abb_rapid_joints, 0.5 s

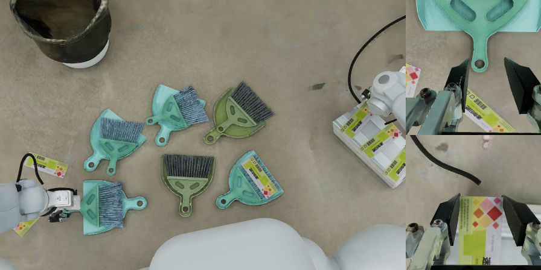R joints -25 26 -40 69 138 -16 46, 416 -570 127, 14 -24 -96, -82 -57 3, 45. L joints -22 -39 126 -85 -30 6 13, 305 382 78, 3 -10 -99, -99 14 -4, 35. Camera 88 22 1473, 25 -5 -97, -20 -98 0
T_ROB_R: MoveAbsJ [-24.7,26.4,-40.0,69.0,137.5,-15.8,45.7], vmax, fine, tool0;
T_ROB_R: g_MoveTo 44.8;
T_ROB_L: MoveAbsJ [-21.5,-38.9,125.7,-85.0,-30.0,6.2,12.7], vmax, fine, tool0;
T_ROB_L: g_MoveTo 35.3;

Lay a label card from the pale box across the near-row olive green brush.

T_ROB_R: MoveAbsJ [-22.9,23.2,-40.4,79.1,135.9,-20.3,49.8], vmax, fine, tool0;
T_ROB_R: g_MoveTo 40.0;
T_ROB_L: g_MoveTo 36.0;
